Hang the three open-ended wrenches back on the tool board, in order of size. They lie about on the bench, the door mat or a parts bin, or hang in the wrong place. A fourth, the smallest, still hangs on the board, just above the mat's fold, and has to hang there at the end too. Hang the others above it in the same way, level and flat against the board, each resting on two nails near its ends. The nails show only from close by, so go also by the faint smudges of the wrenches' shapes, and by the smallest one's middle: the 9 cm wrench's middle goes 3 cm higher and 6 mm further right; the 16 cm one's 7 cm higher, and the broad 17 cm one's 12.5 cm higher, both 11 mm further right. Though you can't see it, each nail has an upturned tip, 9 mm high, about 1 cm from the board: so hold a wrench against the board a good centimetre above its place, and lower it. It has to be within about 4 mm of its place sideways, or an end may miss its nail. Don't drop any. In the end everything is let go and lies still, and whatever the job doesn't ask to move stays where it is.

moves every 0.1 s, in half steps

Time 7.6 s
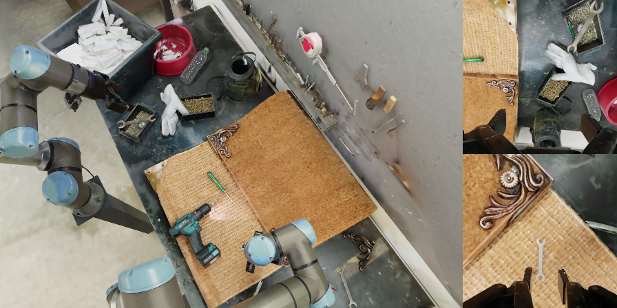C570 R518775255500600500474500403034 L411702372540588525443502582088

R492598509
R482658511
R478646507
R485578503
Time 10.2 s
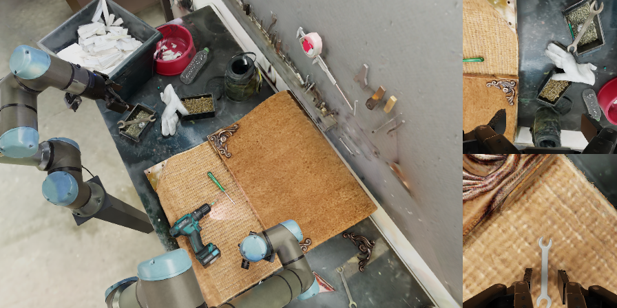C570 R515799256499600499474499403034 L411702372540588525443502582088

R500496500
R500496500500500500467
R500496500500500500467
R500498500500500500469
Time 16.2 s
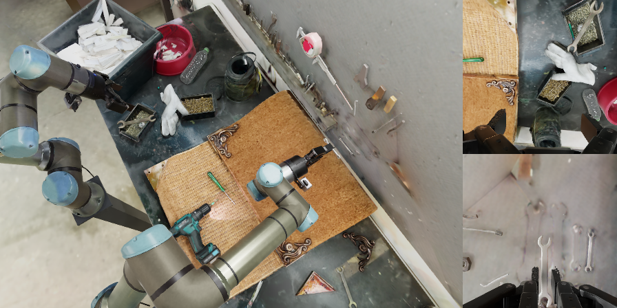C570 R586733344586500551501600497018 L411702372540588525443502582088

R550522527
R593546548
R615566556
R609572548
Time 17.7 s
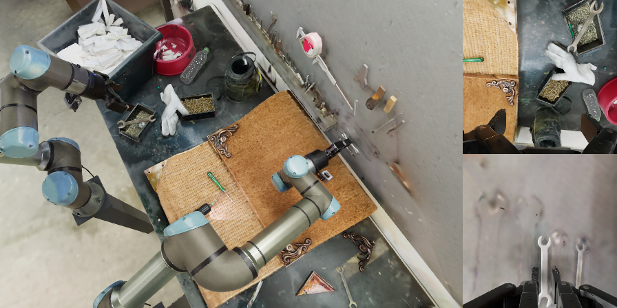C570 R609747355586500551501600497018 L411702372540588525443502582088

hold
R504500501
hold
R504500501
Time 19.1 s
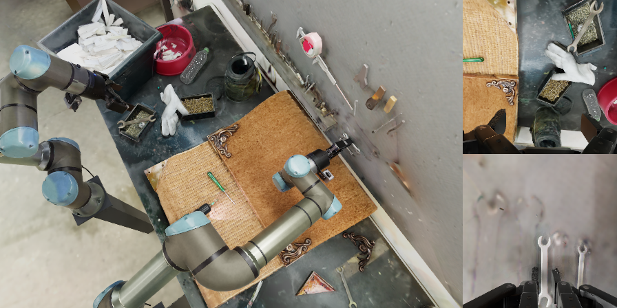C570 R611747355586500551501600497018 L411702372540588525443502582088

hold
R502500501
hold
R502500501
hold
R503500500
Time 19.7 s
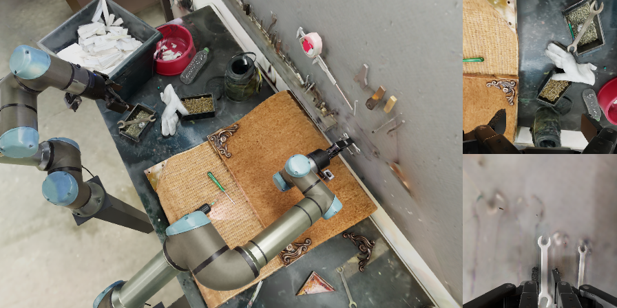C570 R611747355586500551501600497018 L411702372540588525443502582088

R503500500
hold
R502500501
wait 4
R498500499
R497500497
hold
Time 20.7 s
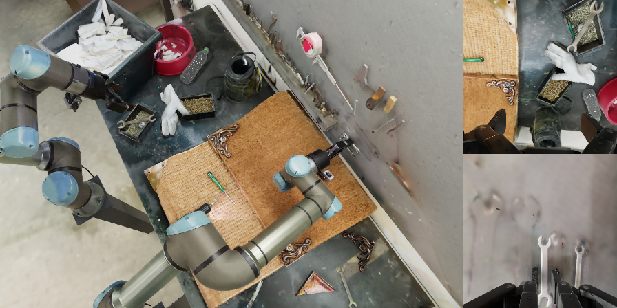C570 R611748355586501551501600497018 L411702372540588525443502582088

R498492499
R498492499
R497496500
hold
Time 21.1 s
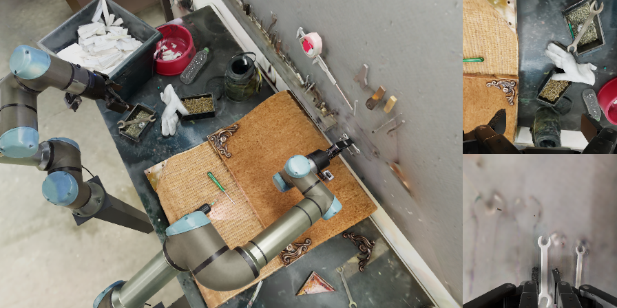C570 R611747355586500551501600497018 L411702372540588525443502582088

hold
R499502502
R500504500
R500506500
R500508500
R500508500
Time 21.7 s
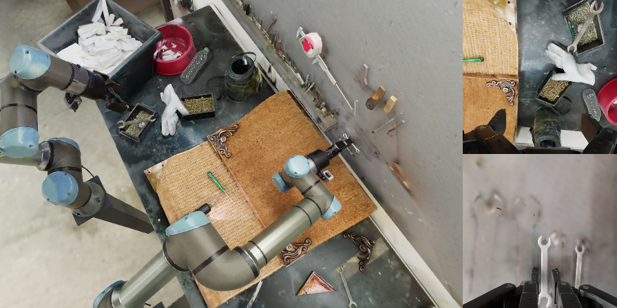C570 R611747355586500551502600497018 L411702372540588525443502582088

R500510500
R500510500
R500510500
R500512500
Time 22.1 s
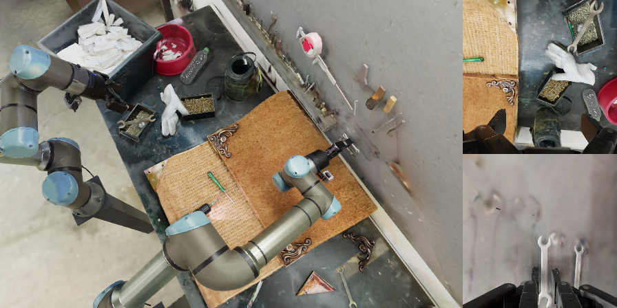C570 R611748355586500551502600497018 L411702372540588525443502582088

R500514500
R500514500
R500512500
R500512500
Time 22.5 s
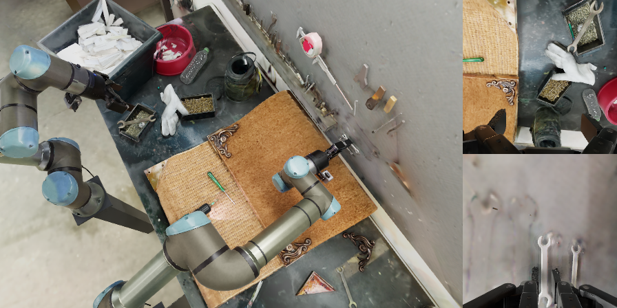C570 R611749355586500551502600497018 L411702372540588525443502582088

R500512500
R500512500
R500512500
R500512500
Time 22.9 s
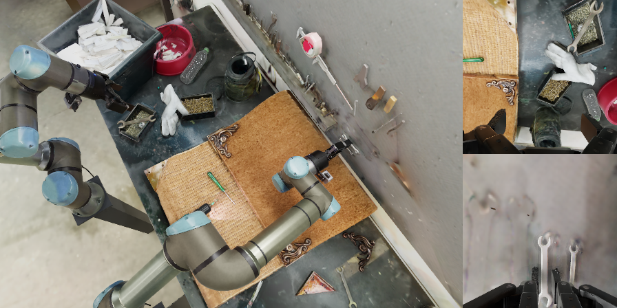C570 R611749355586500551502600497018 L411702372540588525443502582088

R500514500
R500512500
R500514500
R500512500
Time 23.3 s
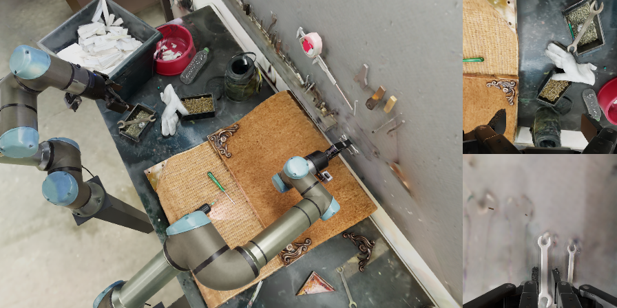C570 R611750355586500551502600498018 L411702372540588525443502582088

R500512500
R500510500
R500510500
R500500500
hold
R500498500
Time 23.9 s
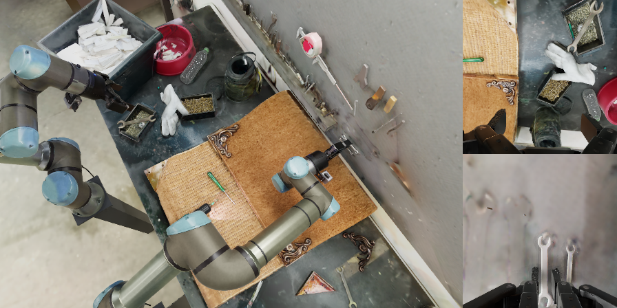C570 R611750355586500551502600497018 L411702372540588525443502582088

hold
hold
R500498500501500498514
R500498500501500498507
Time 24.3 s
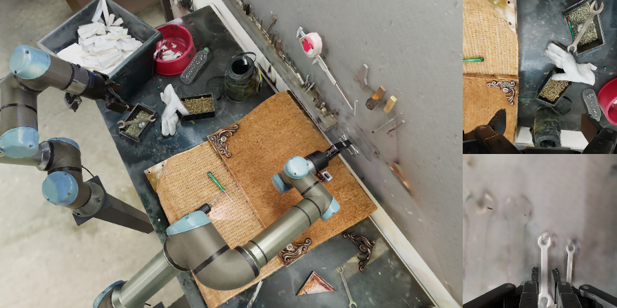C570 R611750355586500551502600498022 L411702372540588525443502582088

R500496500501500498507
hold
R498494499
R495494496
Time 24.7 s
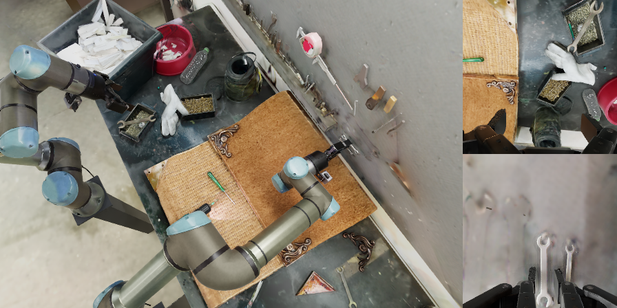C570 R610750355586500551502600498024 L411702372540588525443502582088

R487494491
R478494486
R482494490
R476448488501492496500
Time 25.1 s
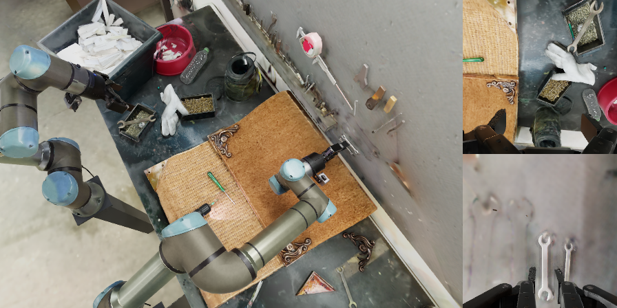C570 R607750353586500551502600498024 L411702372540588525443502582088

R469404484505484491500
R458368478506476487520
R460370476509472484520
R476416485505480488518
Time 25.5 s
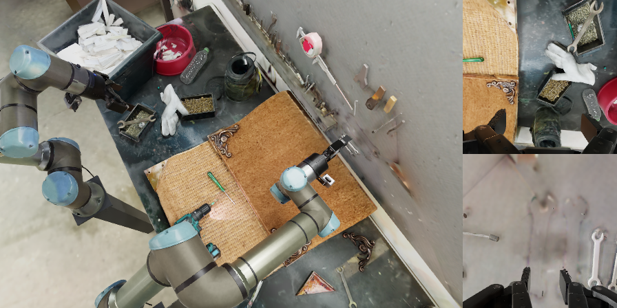C570 R601729350577491563509600502041 L411702372540588525443502582088

R491464492502492494506
R500498500
hold
hold
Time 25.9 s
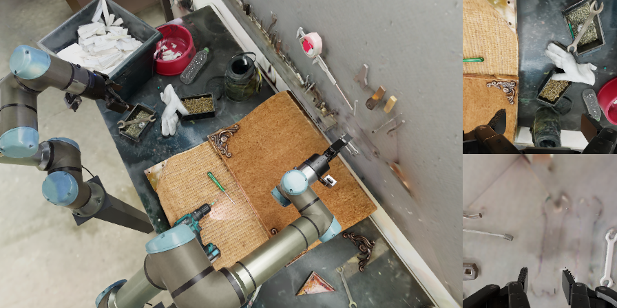C570 R600726349576490564511599503045 L411702372540588525443502582088

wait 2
R500498503501498498500
R499490507501494496500
R495480512501488493500
R493468518502482488500
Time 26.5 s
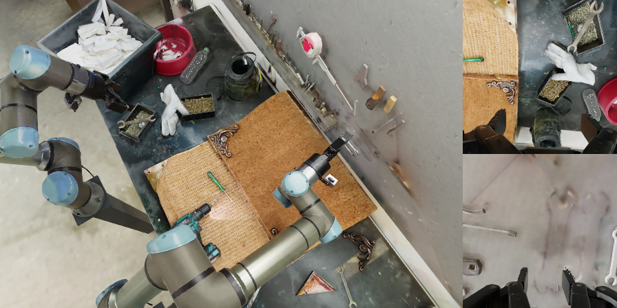C570 R599725351572487568514599504045 L411702372540588525443502582088

R488454521503476484500
R481442523502470479500
R473438522501466474500
R465432520499462470500
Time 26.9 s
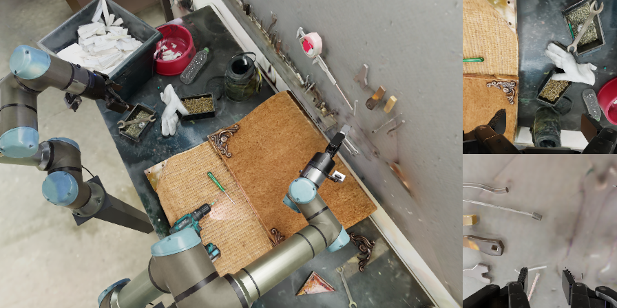C570 R595716355556478580525596508045 L411702372540588525443502582088

R457434513499460467500
R448438506496458465500
R442446498494456461500
R438456489491456458500
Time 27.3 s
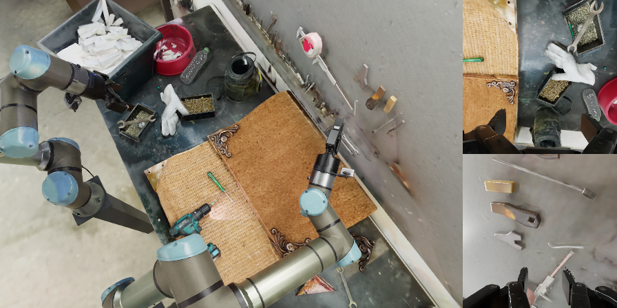C570 R586706356526472592543589515045 L411702372540588525443502582088

R436470480489458457500
R435482468485458456500
R437496460482460456500
R444512452479462456500
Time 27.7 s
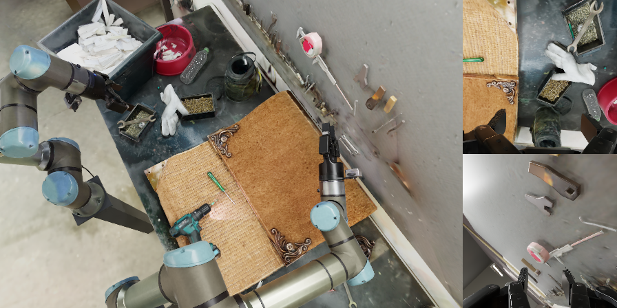C570 R574705351494478597561577521045 L411702372540588525443502582088

R450524447479466456500
R460532442478468458500
R468538439478470461500
R476540438477474465500
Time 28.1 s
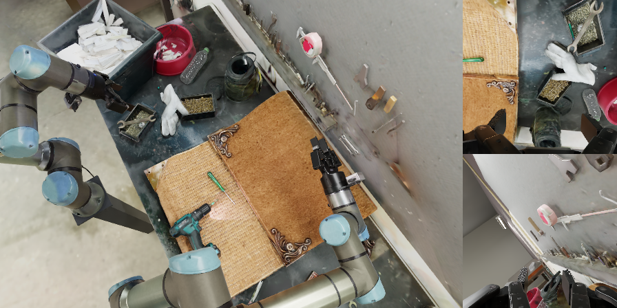C570 R567712341471497596574562525045 L411702372540588525443502582088

R485540440479478469500
R491538445481482473500
R498532453485486477500
R501530464487490484500
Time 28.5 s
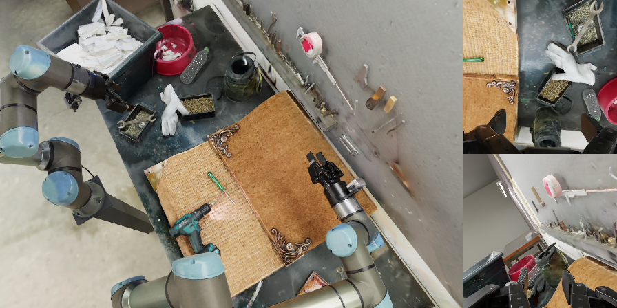C570 R565719331461513591581553527045 L411702372540588525443502582088

R501514477493494489500
R501502490497498495500
R500496497
R500496500
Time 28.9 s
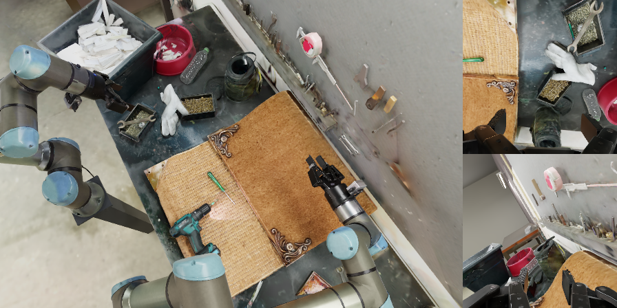C570 R566721329460516590582551527045 L411702372540588525443502582088

hold
hold
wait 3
R501502496498498499500
R502516486494496495500
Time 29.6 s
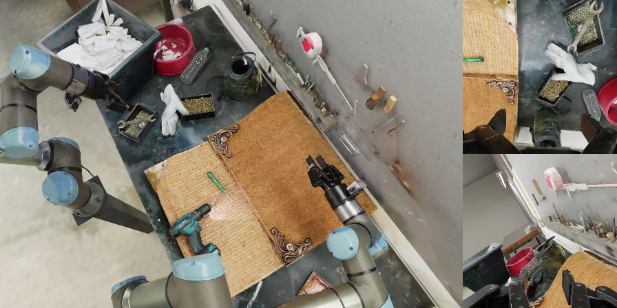C570 R565720329460517590582550527045 L411702372540588525443502582088

R505536470489492488500
R509562452484490481500
R513576435479486475500
R521594416472484471500
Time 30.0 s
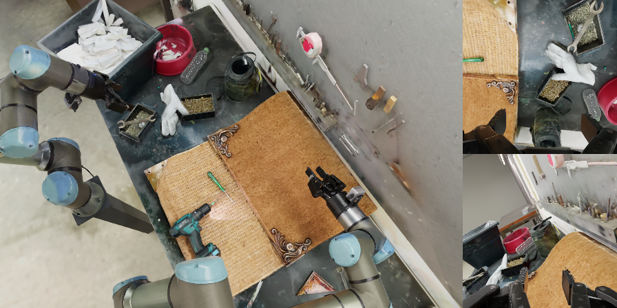C570 R567731320457532584586542528045 L411702372540588525443502582088

R533604399466484466500
R544616383463484463500
R557622368459484462500
R567616353454484461500
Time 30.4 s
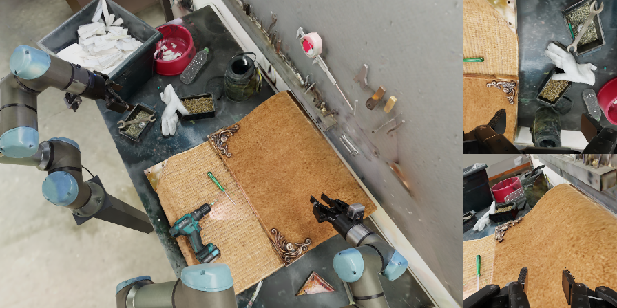C570 R575751298460561569591528529045 L411702372540588525443502582088

R579616339450488460500
R588610328449490462500
R595596321449492462500
R596576319449494464500
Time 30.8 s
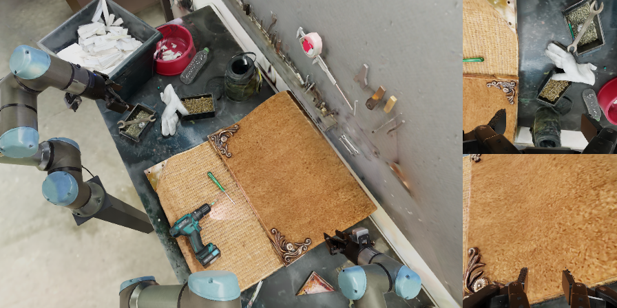C570 R592769267475587542595514528045 L411702372540588525443502582088

R593566319449496467500
R587548330452500470500
R578536340457502474500
R565524361463502479500
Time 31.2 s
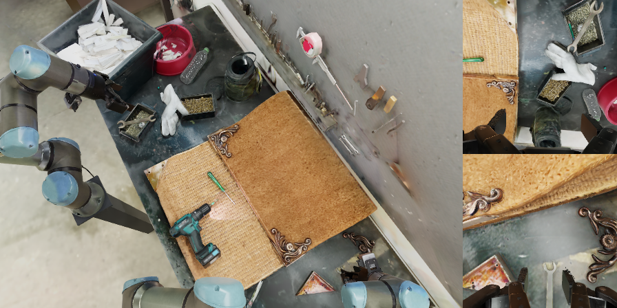C570 R607777236492599514597504526045 L411702372540588525443502582088

R553510382469502484500
R537508413476502488500
R523506446485502493500
R509506477493500496500
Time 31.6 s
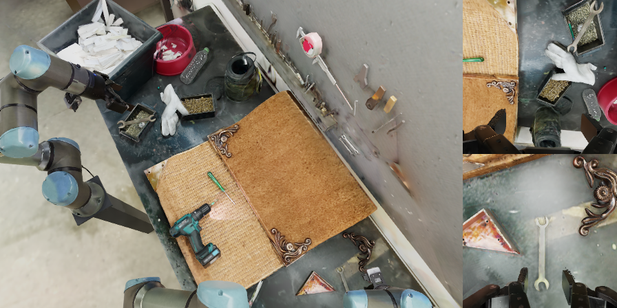C570 R613778222500600500597500524045 L411702372540588525443502582088

R504502493
hold
hold
hold
R502534501
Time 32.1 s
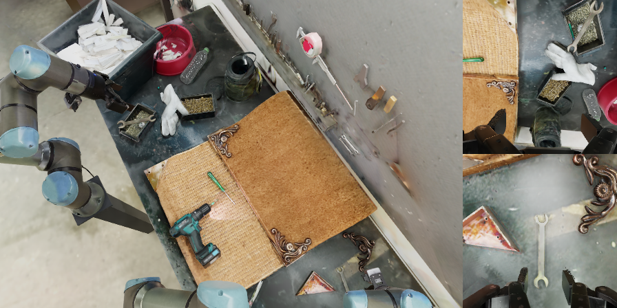C570 R614778221500600500597500525045 L411702372540588525443502582088

R503602503
R497662503
R492652504
R493582502
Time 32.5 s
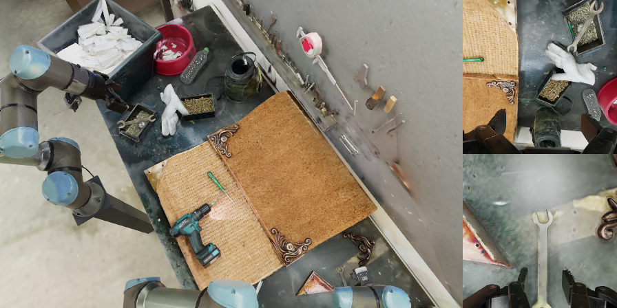C570 R613800221500600500597500525045 L411702372540588525443502582088

R497526503
R499502502
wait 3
R499504502
R499506502
R499508502
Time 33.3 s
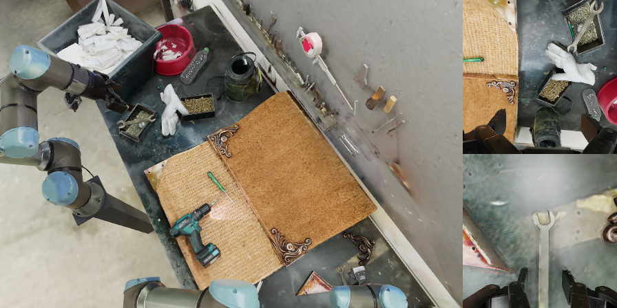C570 R613803222500600500597500525045 L411702372540588525443502582088

R497506500
R497506500
R497504500
R502502501
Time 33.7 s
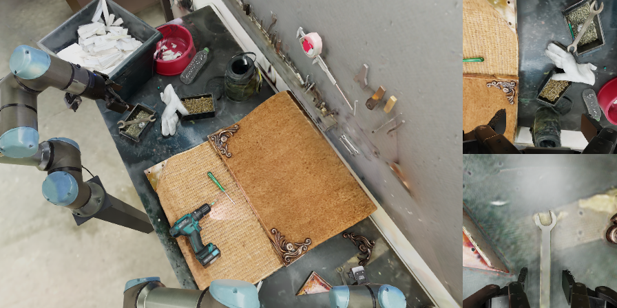C570 R612804222500600500597500525045 L411702372540588525443502582088

R500504500
R502504501
R501504498
R500504500
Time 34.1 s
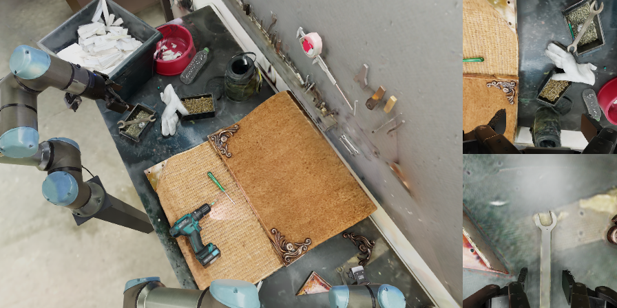C570 R612805222500600500597500525045 L411702372540588525443502582088

R500504500
R500504500
R500506500
R500506500
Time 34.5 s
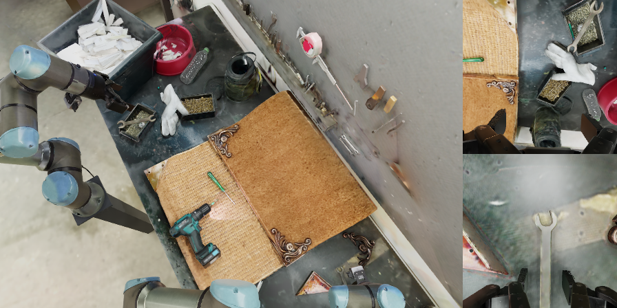C570 R612805222500600500597500525045 L411702372540588525443502582088

R500506500
R500504500
R500506500
R500500500
hold
R500498500
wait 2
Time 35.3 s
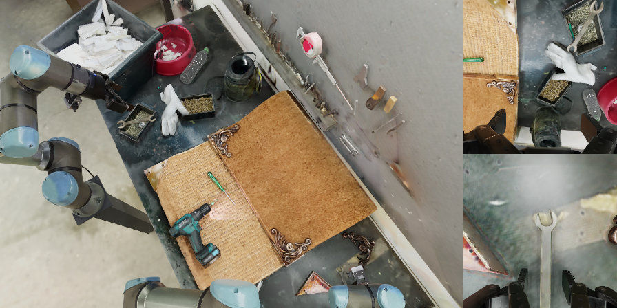C570 R612805222500600500597500525045 L411702372540588525443502582088

R500496500
R500496500500500500460
R500498500500500500460
R502496501500500500460
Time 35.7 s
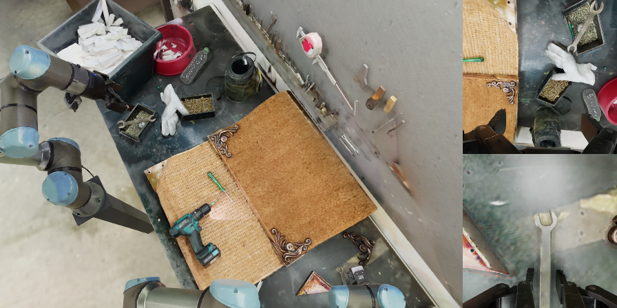C570 R612805222500600500597500525029 L411702372540588525443502582088

R500496500500500500472
R500496500500500500472
R497498500500500500472
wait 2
R500496500
R500496500
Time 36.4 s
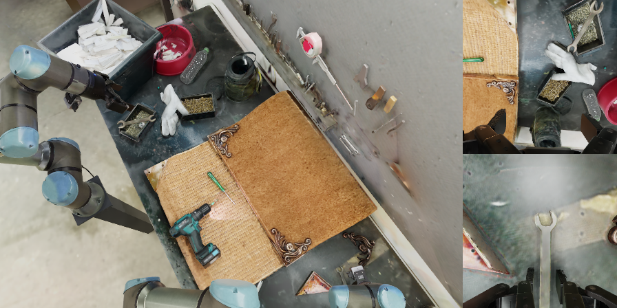C570 R612805222500600500597500525029 L411702372540588525443502582088

R500484500
R500474500
R500440500
R503416500
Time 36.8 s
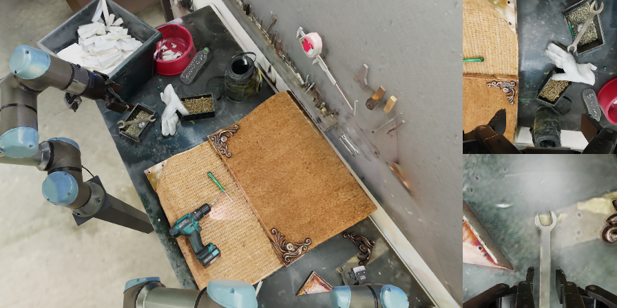C570 R612801222500600500597500525029 L411702372540588525443502582088

R497396531513498506490
R491396563528498513490
R487394589538496520490
R489396587539498522490
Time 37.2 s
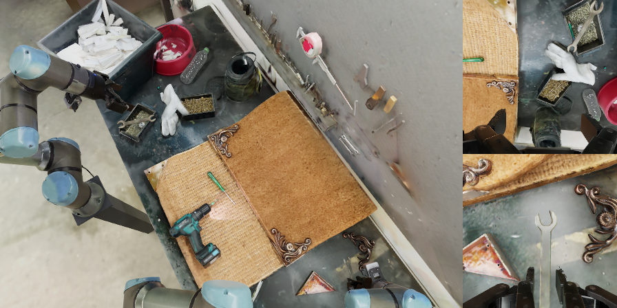C570 R611781231493599513596503526029 L411702372540588525443502582088

R493436554524498515490
R498478521510500506490
R500506497
hold
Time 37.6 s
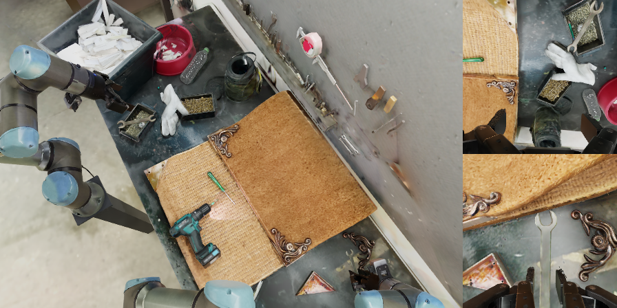C570 R610774238487596523596506527029 L411702372540588525443502582088

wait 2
R496498505
R489496519505500504490
R475492545512500508490
R462486570519500511490
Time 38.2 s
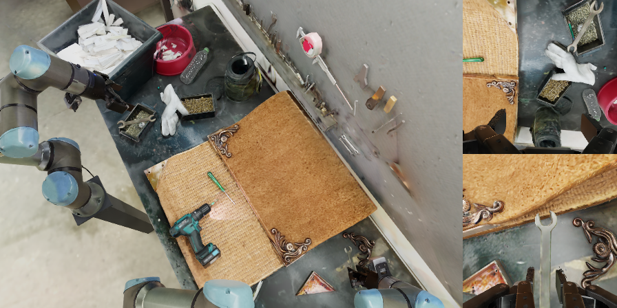C570 R607772243484595528596508528029 L411702372540588525443502582088

R446484591524502515490
R435472607528502516490
R422462623533504520490
R415450635537504524490
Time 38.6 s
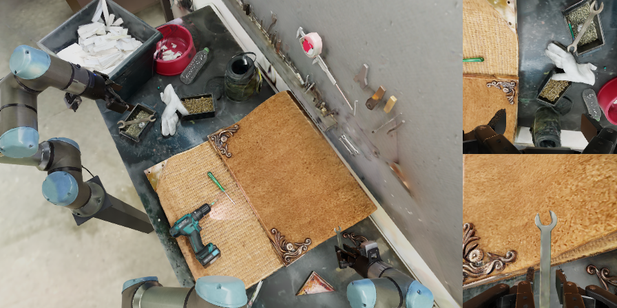C570 R597768259477588542595512528029 L411702372540588525443502582088

R408438642541506529490
R404428647544508532490
R400416649545510533490
R401404647546514536490
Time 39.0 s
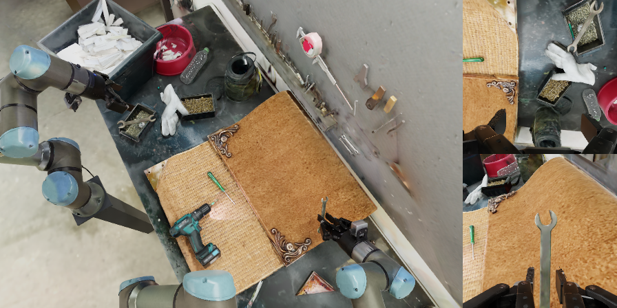C570 R580756285464567565593523528029 L411702372540588525443502582088

R407392644544516538490
R413386636544518540490
R421380630543520542490
R433380619542522543490
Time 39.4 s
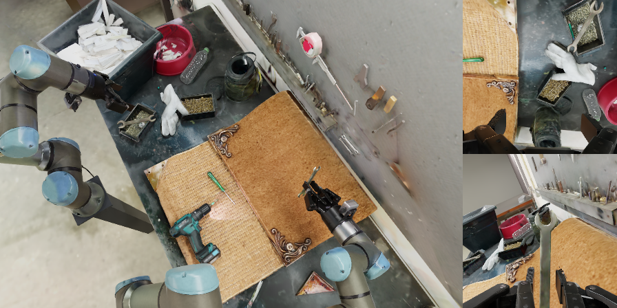C570 R562733313460532586588540526029 L411702372540588525443502582088

R445380608539524544490
R458386596538526545490
R469392583535526545490
R482402571532528543490
